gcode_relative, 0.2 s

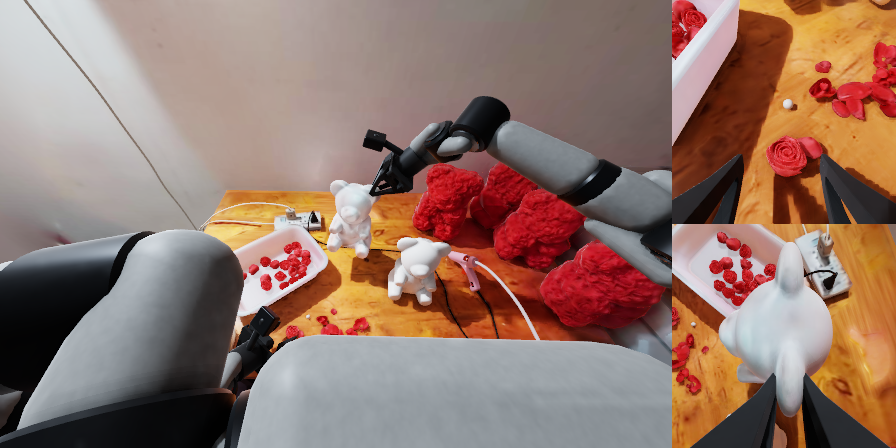R 510 -27 281, 13 58 -80, 97 -24 -1, 17. L 250 186 44, 65 -50 -58, -60 -80 1, 53. Base. Camera 64 61 621, 69 1 -72, 2 -100 1

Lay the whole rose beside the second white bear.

T1 G91 G1 X-22.8 Y-8.2 Z-6.8 A-0.4 B0.4 C1.6 S10.4
T2 G91 G1 X4.1 Y1.8 Z0.6 A0.3 B-0.6 C0.0 S54.1
